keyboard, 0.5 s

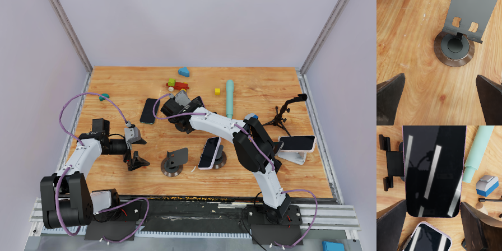R 43 865 543, 28 68 68, 79 -56 24, 70. L -178 853 390, 89 42 18, 23 -8 -97, 91. Camera 959, -1 86 51, 100 1 0

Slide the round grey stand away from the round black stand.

R> a2 r19 s1 k1 j3 x20 L> d26 r1 s12 e7 j2
